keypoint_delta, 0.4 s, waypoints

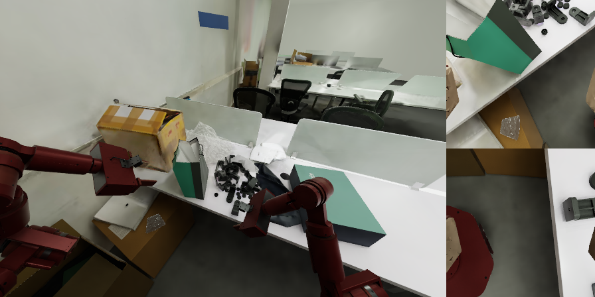R 81 543 260, -45 87 22, 44 -1 90, 74. L -244 361 318, 43 74 51, 55 23 -80, 74. Base. Camera 702, 1 62 78, 100 -2 0

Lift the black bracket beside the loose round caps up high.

R500500500500500500500500500 L500500500500500500500500500 B518493502
